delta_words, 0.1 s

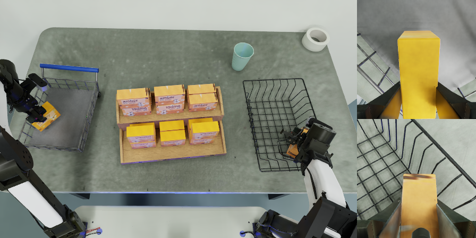R 469 803 316, 37 73 57, 84 0 -54, 33. L -460 762 366, 0 100 -1, 78 -1 -62, 33. Camera 883, 3 90 43, 100 -3 0

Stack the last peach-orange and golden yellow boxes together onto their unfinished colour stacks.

R right 1 up 2 tipaway 0 close 14 L up 3 near 2 tipaway 0 close 14
